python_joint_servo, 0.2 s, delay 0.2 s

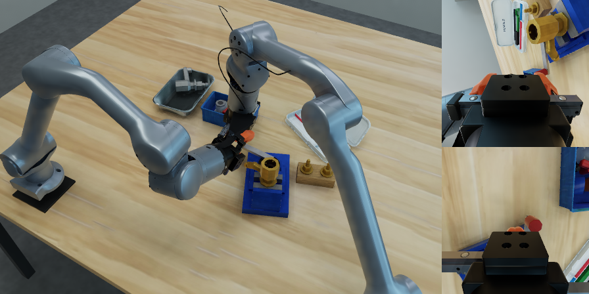R joints 57 131 -117 66 -2 -32, 286 9 111, 12 12 -98, 99 -3 12, 0. L joints -92 123 -91 44 64 28, 197 -49 197, 88 -15 -44, -39 29 -88, 53. Camera -380 -279 863, 61 30 -74, 45 -89 0
right.servo_j([0.994, 2.278, -2.035, 1.157, -0.039, -0.564])
right.gripper.move(0.000)
left.servo_j([-1.603, 2.155, -1.584, 0.768, 1.111, 0.488])
left.gripper.move(0.053)

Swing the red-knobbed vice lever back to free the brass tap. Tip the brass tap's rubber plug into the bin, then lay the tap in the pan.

right.servo_j([0.998, 2.279, -2.034, 1.154, -0.039, -0.560])
left.servo_j([-1.607, 2.187, -1.617, 0.772, 1.085, 0.939])
left.gripper.move(0.054)
